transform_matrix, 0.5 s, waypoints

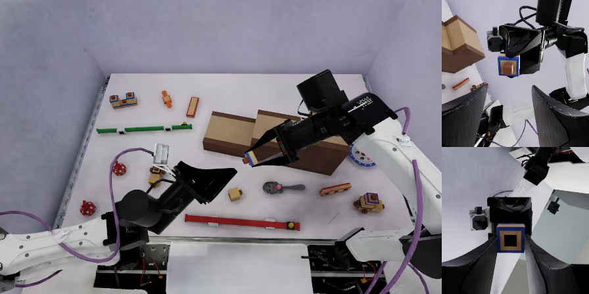R 173 -32 313, -7 78 -62, -78 -43 -46, 30. L 138 32 310, 69 -70 20, -43 -17 89, 54. Camera -110 32 836, 51 2 -86, 1 -100 -2
right matrix: 0.625 -0.778 -0.067 0.173 -0.454 -0.432 0.780 -0.032 -0.636 -0.456 -0.623 0.313; gripper: 0.030
left matrix: 0.586 -0.425 0.689 0.138 0.696 -0.171 -0.697 0.032 0.414 0.889 0.196 0.310; gripper: 0.054

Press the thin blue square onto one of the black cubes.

right matrix: 0.610 -0.787 -0.090 0.175 -0.443 -0.433 0.785 -0.028 -0.657 -0.439 -0.613 0.309; gripper: 0.000
left matrix: 0.597 -0.428 0.679 0.136 0.680 -0.179 -0.711 0.029 0.426 0.886 0.184 0.303
